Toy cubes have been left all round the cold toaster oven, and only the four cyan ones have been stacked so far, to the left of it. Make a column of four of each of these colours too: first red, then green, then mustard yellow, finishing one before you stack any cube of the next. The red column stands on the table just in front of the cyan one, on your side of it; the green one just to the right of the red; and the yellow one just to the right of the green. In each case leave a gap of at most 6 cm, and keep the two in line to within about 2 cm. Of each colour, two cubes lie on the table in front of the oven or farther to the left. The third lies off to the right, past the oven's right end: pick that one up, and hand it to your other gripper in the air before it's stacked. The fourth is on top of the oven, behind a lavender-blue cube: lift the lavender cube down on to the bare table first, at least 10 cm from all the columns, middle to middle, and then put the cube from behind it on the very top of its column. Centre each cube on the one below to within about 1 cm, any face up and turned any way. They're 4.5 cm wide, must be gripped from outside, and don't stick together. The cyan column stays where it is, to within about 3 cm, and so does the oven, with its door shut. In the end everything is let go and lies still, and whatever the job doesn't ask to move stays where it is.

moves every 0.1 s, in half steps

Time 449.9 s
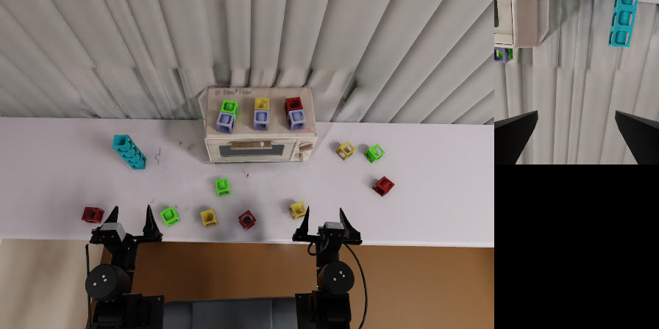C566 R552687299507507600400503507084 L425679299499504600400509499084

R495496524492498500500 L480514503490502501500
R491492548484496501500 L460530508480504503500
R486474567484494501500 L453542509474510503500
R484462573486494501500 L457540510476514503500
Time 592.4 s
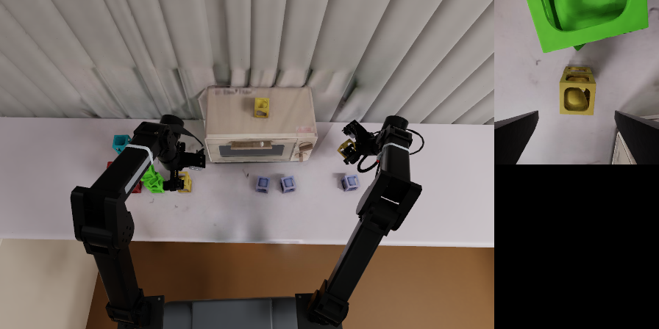C566 R589726365468586540420499440045 L444714335502600499494501600083

R456476457514484503490 L551478477487480479500
R454478457514484505490 L553476477485478479500
R452478457514484505490 L553474479485478479500
R448478457516482505490 L553474479485478477500
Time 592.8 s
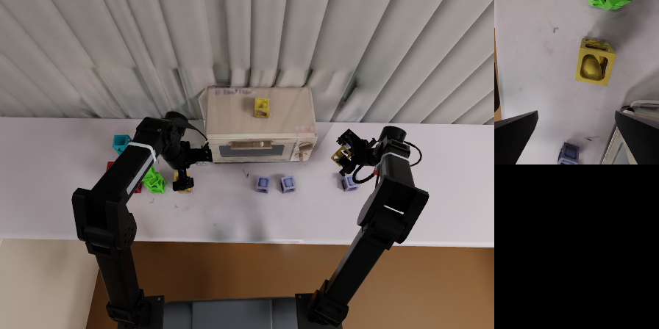C566 R580722354461581543427502432045 L454708331516598492481511598084

R446476457516482505490 L553476479483478477500
R444476459516482505490 L553474481483476477500
R442476461516480505490 L553472481483476477500
R440476461516480507490 L553474481483478477500
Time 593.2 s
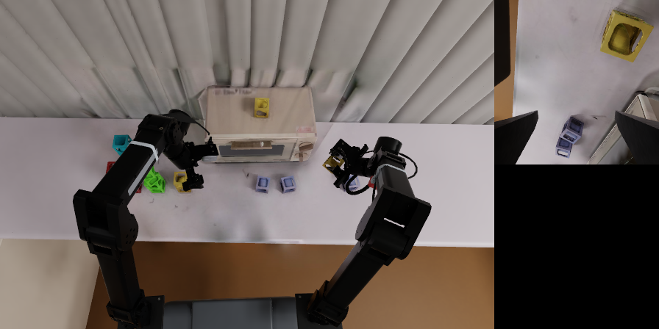C566 R571718347455577545434505425045 L462704329529595488471521593084

R440476461514480507490 L555472483485478477500
R438476462514480507490 L555472485485478477500
R436474464516480507490 L555470485485478477500
R434474466516482507490 L555470487485480479500
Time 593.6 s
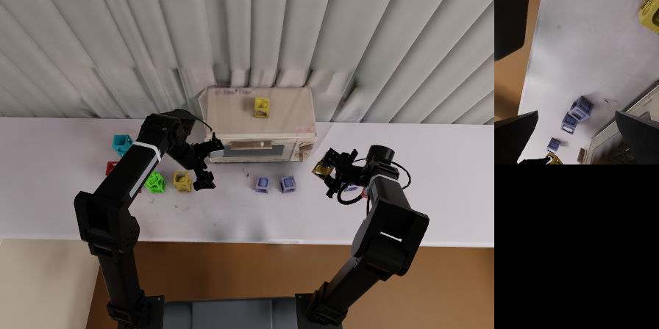C566 R559713338446571546444510418045 L472699326544588484461535585084

R436474466516482507490 L557468487485480479500
R434476468514482507490 L557470489485480477500
R434476470514482507490 L555472491487478477500
R431474472514482507490 L550476493487480477500
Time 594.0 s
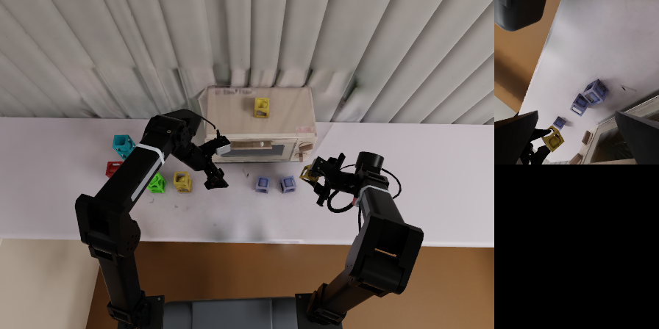C566 R549709333440566545451515414045 L480695324555582483456546578084

R431474474514484507490 L550476493487480479500
R431474476512486507490 L546480495487482479500
R431474476512486507490 L544482494489482481500
R431476478510488507490 L538484496489482481500
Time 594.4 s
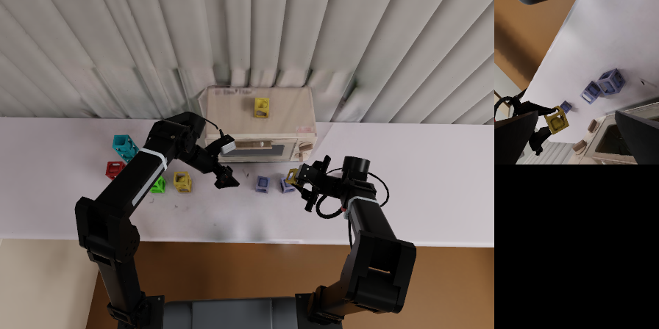C566 R535704328433560544461522411045 L489691322567573484453558567084

R433478480510488507490 L536484498491484481500
R439480485508490506490 L534488500491484481500
R447480487508490506490 L532490502491484481500
R453482487508490506490 L530490502491484481500
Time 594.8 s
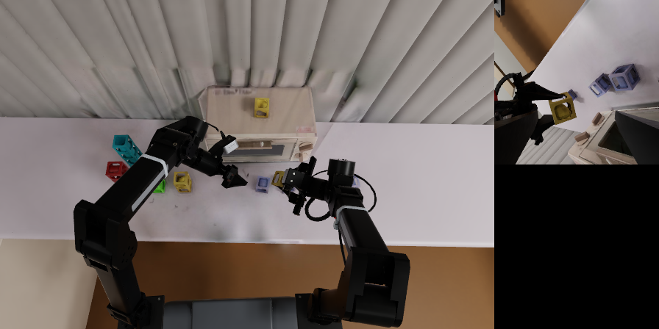C566 R525700325429556542466525409045 L494690321574566486453566559084

R457486488508490506490 L528490502493486482500
R463488490506492504490 L526492501493486484500
R466488492506492504490 L524492503493486484500
R470490492506492504490 L522494503493488486500
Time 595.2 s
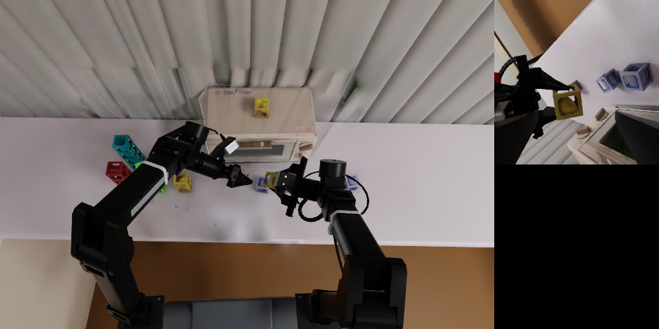C566 R518698323425553540471529409045 L497690321581558490454573550084

R472492492506492504490 L520494503495488486500
R482494495504496504490 L514494503499492490500
R484494495504496504490 L512494505499494490500
R484494495504494504490 L512494505499494490500
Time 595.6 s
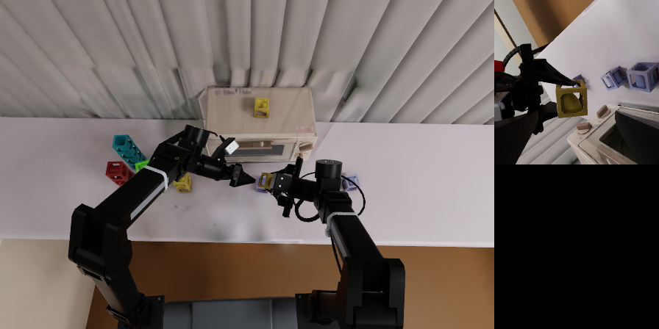C566 R514697323423550539474531409045 L500690321585553493455578544084

R486494495504494502490 L510496503498496492500
R486496495504496502490 L510494503500496492500
R486496495504494502490 L510496503499494490500
R484494495504494504490 L510498503498494492500
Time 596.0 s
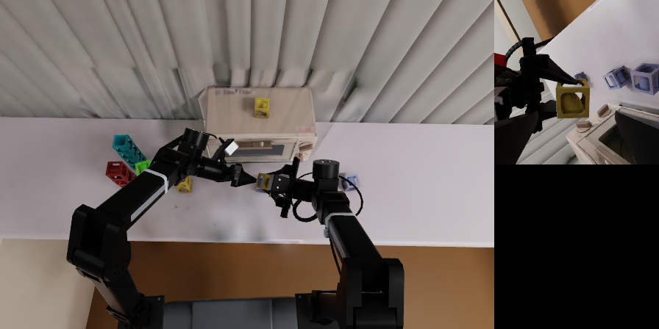C566 R512697322421549538476533409045 L501690321587550495456580540084

R486494495504494504490 L512496503500496492500
R490496497504496502490 L510494503502498494500
R494500498 L506494502
R496502498 L504494502
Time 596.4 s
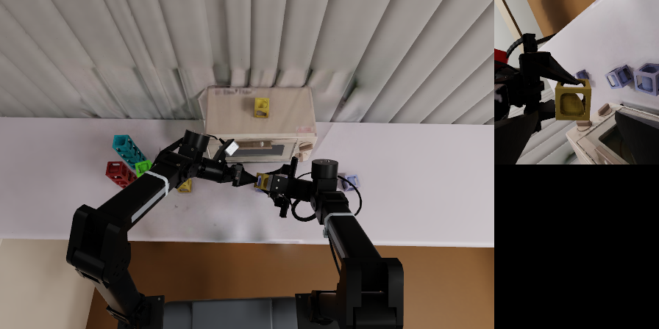C566 R511696322420547537478534409045 L502691321588548496457582538084

R496502498 L502494500
R496502496 L502496500
R496500496 L502496500
hold
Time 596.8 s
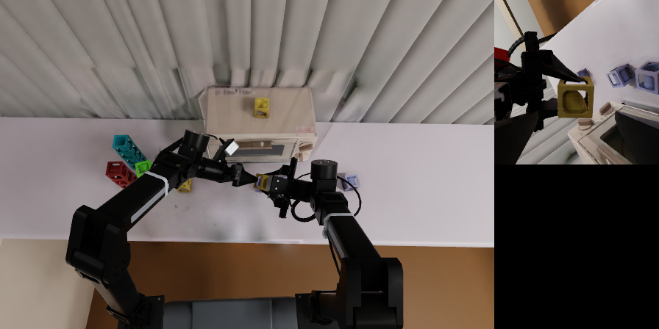C566 R511696322420547537478534409045 L502690321588547497458582539084

hold
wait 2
L514508501
L528516500
L534522500
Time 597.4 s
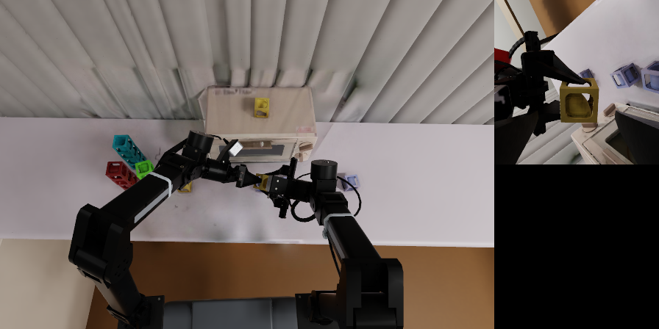C566 R510696321420547537478534409045 L506691320589546496460582540084

L528524502
L524522503
L520520503
L512516505
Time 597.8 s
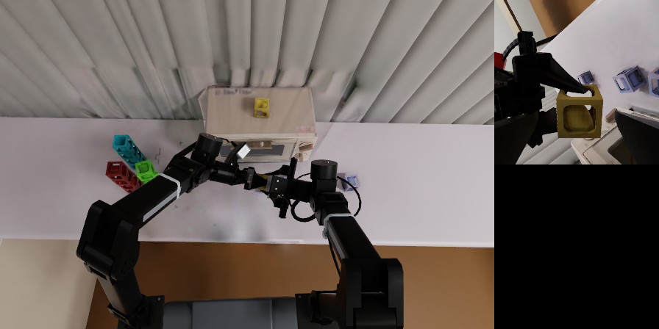C566 R510696321420547537478534409045 L510693320589546496460582540084

L510514507
L510514505
L510512505
L508510504
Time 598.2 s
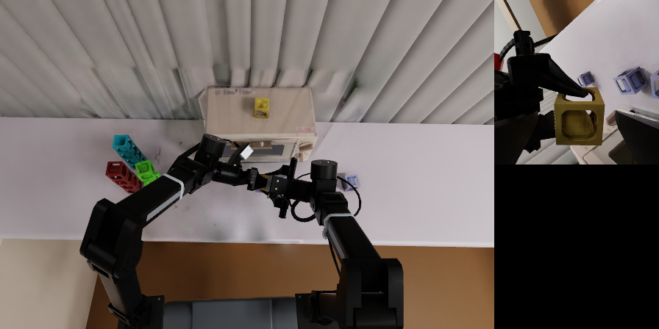C566 R510696321420547537478534409044 L512694320589546496460582540084

L508512504
L510512505500498502460
L510512505500498502460
L506510504500498502460
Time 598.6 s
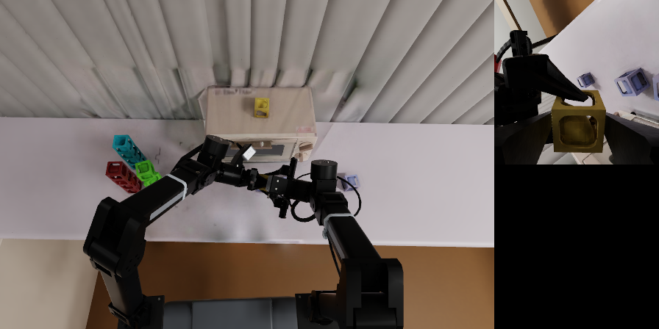C566 R510696321420547537478534409044 L514696320589546495460582540048

L502508506500498502474
L502506504500498502481
L502506504500498502481
L502504504500498502481
L502504504
L500504504
L500504504
L500504504
L500504502
L500504502
L500504502
L500504502
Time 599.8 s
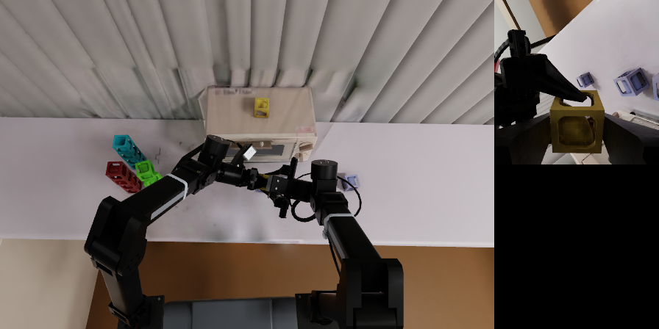C566 R511696322420547537478534409045 L514696320589546496460582540044

hold
hold
R498500500500498502520
R498500500500498502520
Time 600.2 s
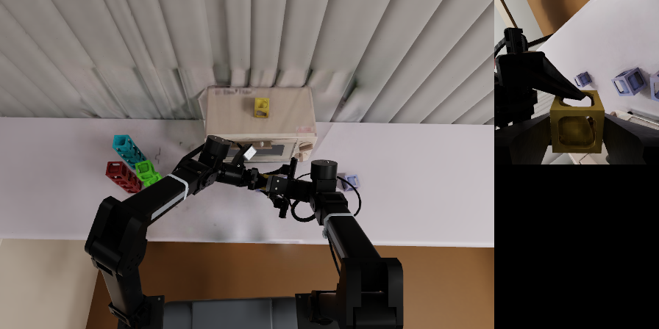C566 R510696321419546536479534408055 L514697321588548498457581539044

R500498500500500500515
R508504506500504496500 L498490494498504494490
R510504507500504496500 L498490494498504494490
R508504506 L500492496
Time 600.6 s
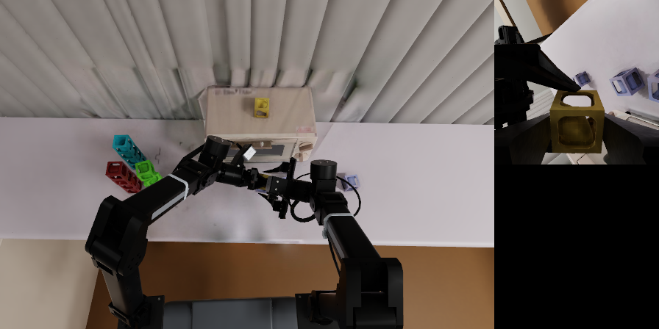C566 R510695321418546536479534408063 L514697321588547497457582539044

R506504504 L500494498
R516496497 L500494498
R529488490500502498500 L500496498
R535478482
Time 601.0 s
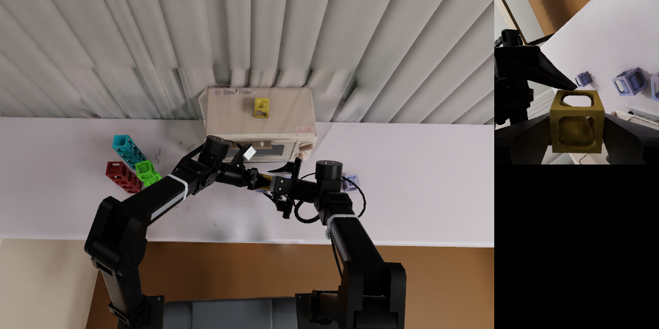C566 R513695321420547538477534409063 L514696320589546497459582539044

R533474478
R535478476498504502500 L478506501506510508490
R537480476496508504500 L456512504511518517490
R541486478494514506521 L436520502515524525490
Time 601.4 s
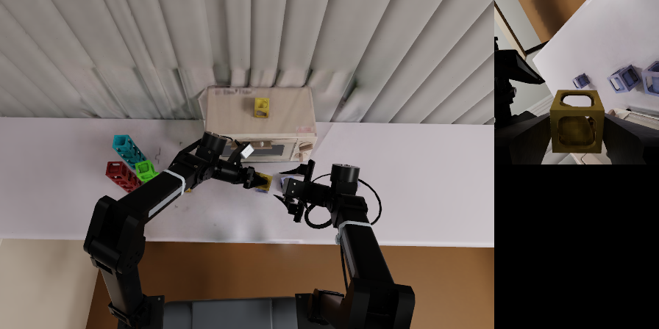C566 R522690318422548542473534410067 L509696322586551494457577547044

R541494478492518506521 L428528500514526529490
R543498478490522505512 L424530500516528531490
R543498480490522505500 L424528500516528531490
R543498482490522505500 L424526500516528533490
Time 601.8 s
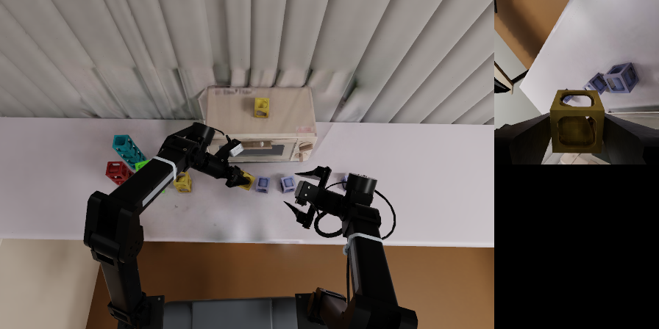C566 R531689314428548550460529413083 L496699324574566488453563562044

R539498484490522505500 L424524500516530533490
R535498484490520505500 L424522500516530531490
R535500486492518506500 L426520500514530531490
R531502486492516504500 L426520502514530531490
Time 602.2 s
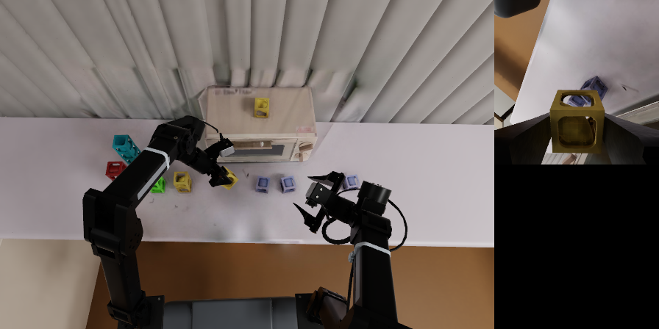C566 R538689312434549557448525418083 L483702326558580486456546577044

R527500487492514504500 L426518502514530531490
R525500487494514504500 L424518504514530531490
R525500489494512504500 L424518506512530531490
R521500489494512504500 L422518506512528531490
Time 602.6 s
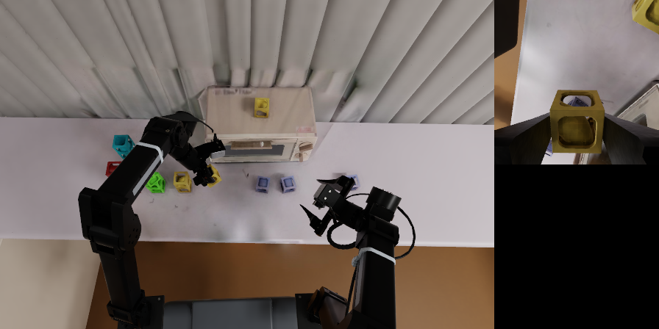C566 R543689310438550561441521422083 L470704329541590487464529588044

R519500491496510504500 L422518506512528531490
R518498493496510502500 L423514508512528529490
R515500491496508502500 L427512510512528529490
R512500493496508502500 L433510508511524527490
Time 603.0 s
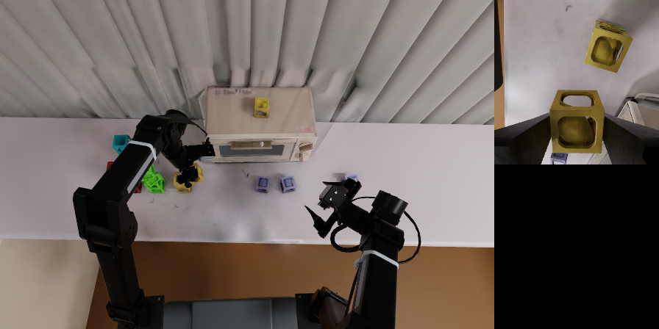C566 R547688309441551563436519425083 L456707332523597491475515596044

R514500493496508502500 L440510507509522523490
R512500495496508504500 L448510505507520520490
R510500495496508504500 L454510505507518518490
R510500495498506502500 L460510504507518518490
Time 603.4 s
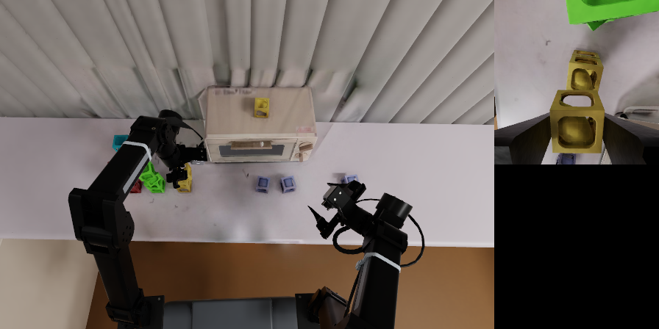C566 R549688309444551565433518428083 L447709334510599496486506599044

R510500495498506502500 L466512502507516518490
R508500494498506502500 L476516501505514516490
R506500494496506502500 L482518499505512514490
R502502496 L490512497502508508490
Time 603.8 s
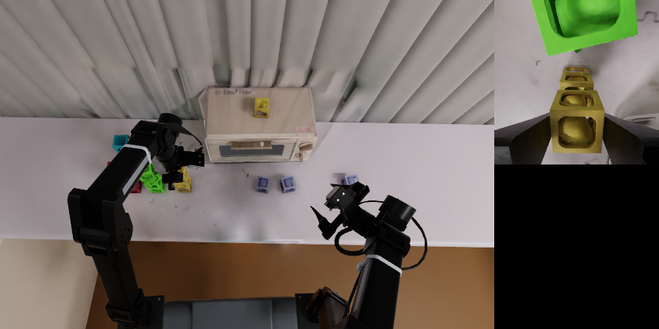C566 R551688308446552566431517430083 L443712335502600500493500600044

R502502496 L496510496
R504500496498504502500 L498512494
R504500498 L496512492
L496514494
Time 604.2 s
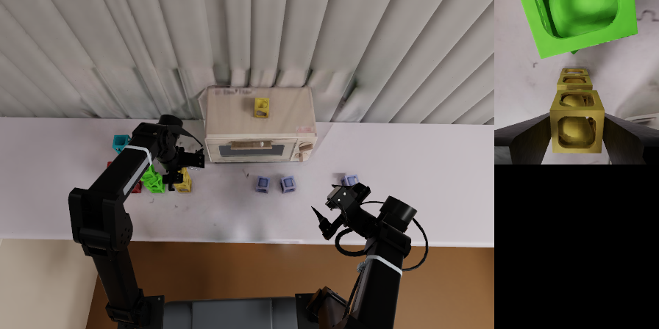C566 R552688308447552567429516431083 L443713335501600501495499600044

L498516494
L496518492
L497516490
L496512492
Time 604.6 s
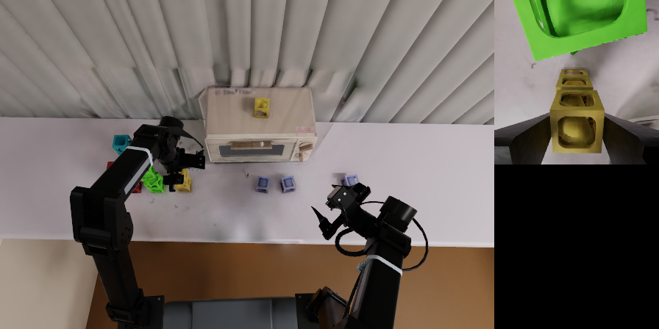C566 R552688308447552567429516431083 L443715335501600501496499600044

L496508492
L496506492
L496504492
L496504492
L496504492
L496504492
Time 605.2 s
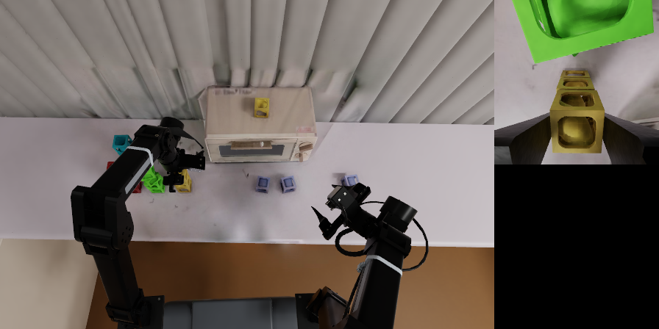C566 R552688308447552567429515431083 L443716335501600501496499600044

L498502494
hold
hold
hold
hold
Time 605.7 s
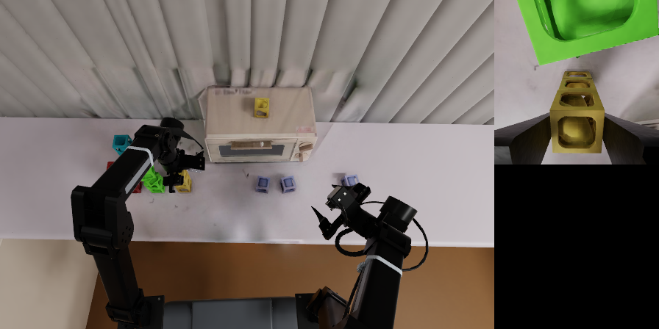C566 R552688308447552567429515431083 L443716334500600500495500600044

L500500500500500500520
L500500500500500500520
L500500500500500500516
hold
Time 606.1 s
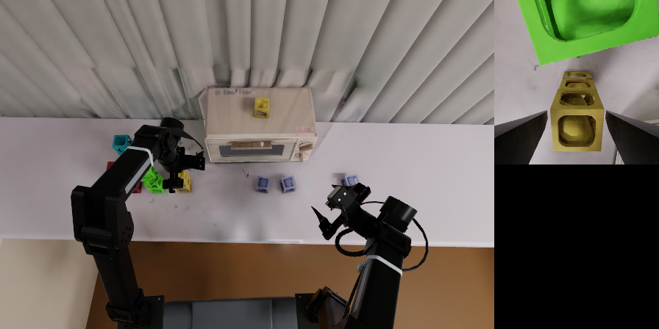C566 R552688308447552567429515431083 L443716334500600500495500600063

hold
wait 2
L500476502
L502452502
L504442504504496496500
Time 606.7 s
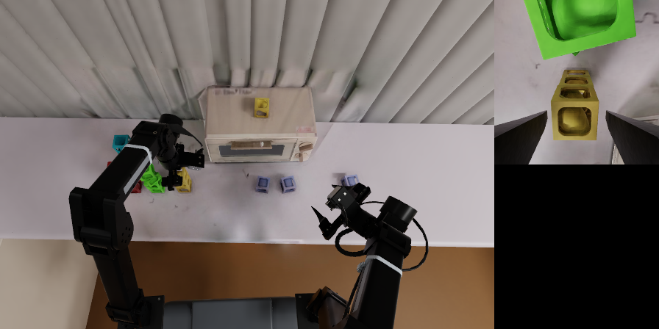C566 R552688308447552567429515431083 L443711335500600500495500600063

L506446502508492494500
L524448509513482489521
L541446520519474483521
L557448527521468477512
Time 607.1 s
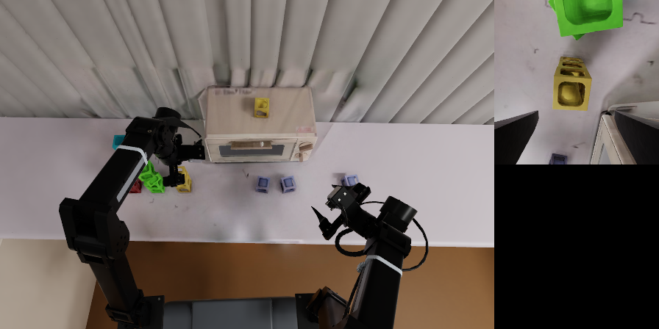C566 R552688308447552567429515431083 L445703336504600506486494599083

L560450531523466475500
L558454533523466477500
L558456535523466477500
L560460535523466475500
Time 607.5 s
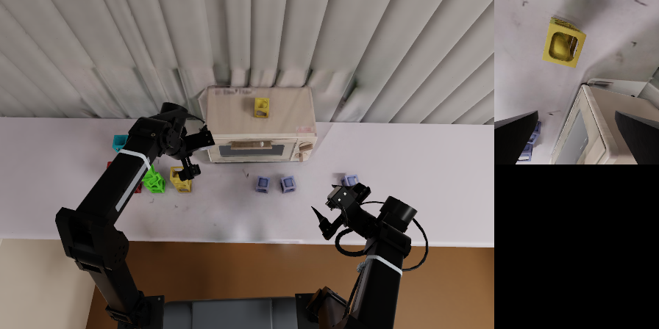C566 R552688308447552567429515431083 L456695341514597522465484592084

L560460535523466475500
L562460536525466475500
L562460538525464475500
L562460542525464477500
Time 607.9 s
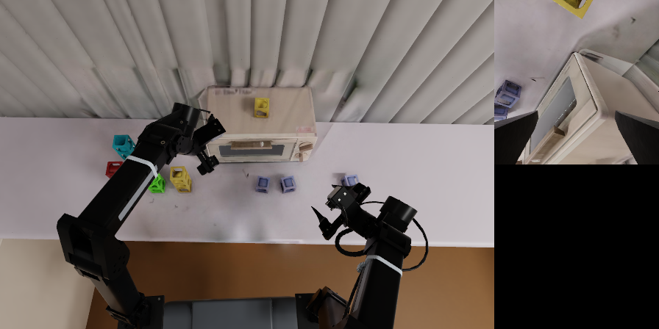C566 R552688308447552567429515431083 L468689347521590539442479579084

L562460544525464477500
L564462544523464477500
L564462544523464477500
L566466544521466479500
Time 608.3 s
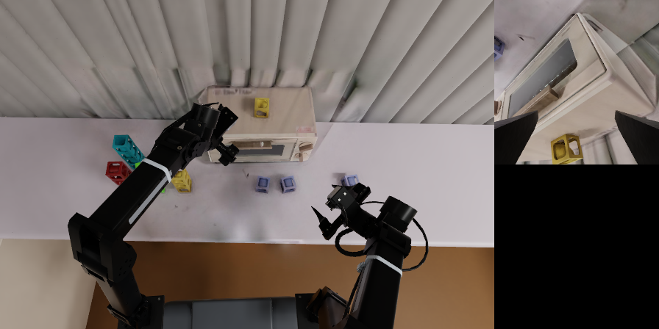C566 R552688308447552567429515431083 L480684353522581554425479563084

L566468544521468479500
L564470544521468479500
L562470542523468479500
L556472539521468479500
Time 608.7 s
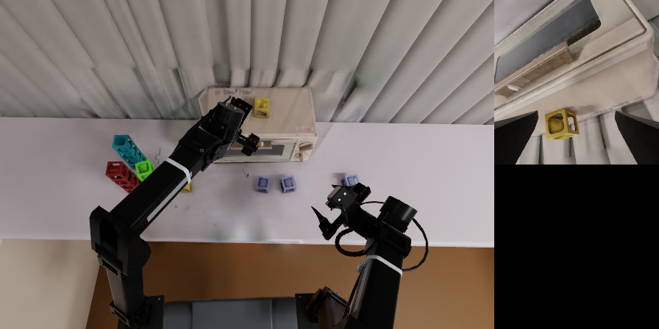C566 R552688308447552567429515431083 L492680359520573566413482546084

L552474537521470479500
L544478533519472481500
L540480530519474483500
L533480526517476483500
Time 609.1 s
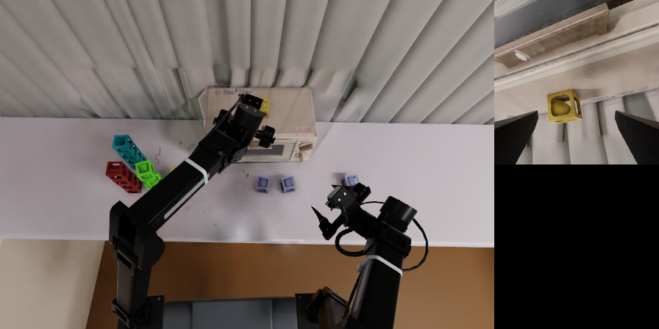C566 R552688308447552567429515431083 L501679363516565574406487531084

L529482524517478485500
L525482521515478485500
L523484519515480487500
L513486515511486491500
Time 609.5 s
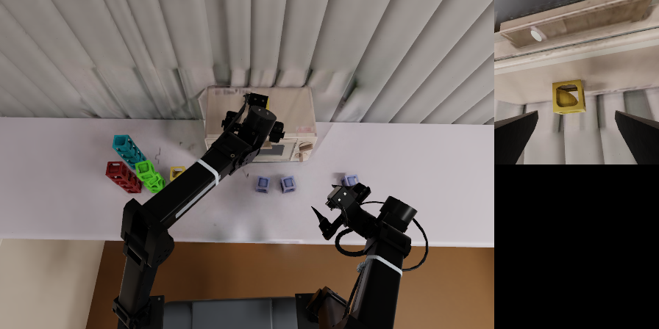C566 R552688308447552567429515431083 L506678365512559580402493520084

L511486515510488493500
L511484515513488491500
L511488511510490493500
L511488511510488493500
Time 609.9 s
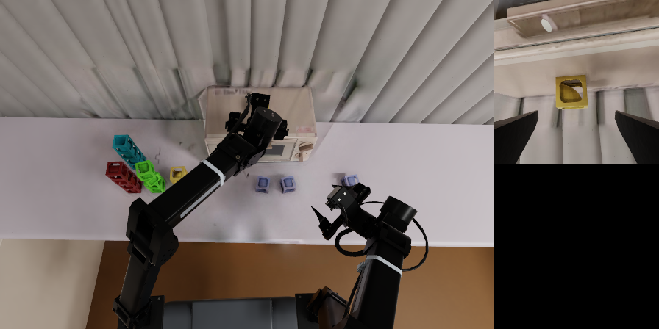C566 R552688308447552567429515431083 L508677366509556582401496514084

L509488513510486493500
L511488513511486491500
L511488511511488491500
L506490508508492494500
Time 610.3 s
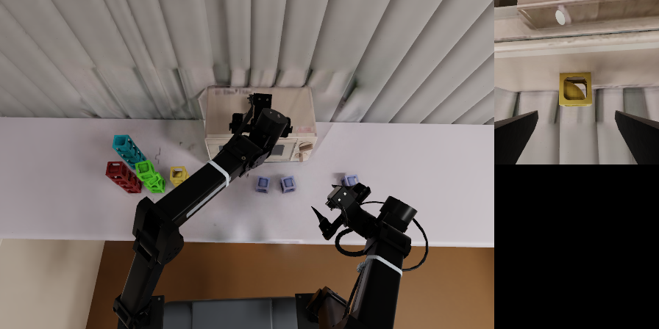C566 R552688308447552567429515431083 L510677367506553585400499508084

L502490508506494496500
L500488508506496498500
L500490506504496498500
L500492506
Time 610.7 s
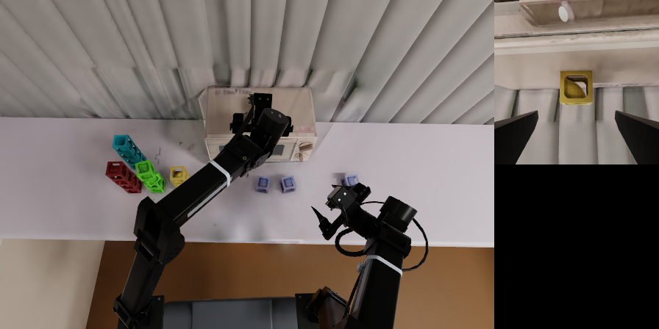C566 R552688308447552567429515431083 L510677368506552585400499507084

L500492504
L500494504
L500496502
hold
